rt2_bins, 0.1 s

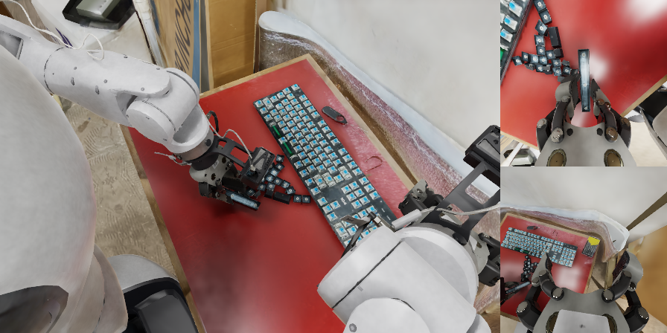R 485 -229 287, 82 11 -56, 15 -99 2, 121. L 306 58 47, 23 -36 -90, -85 -53 -1, 17. Camera 166 -239 713, 27 43 -86, 85 -53 0

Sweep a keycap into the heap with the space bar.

0 128 128 128 128 128 128 0 124 132 127 128 129 124 255
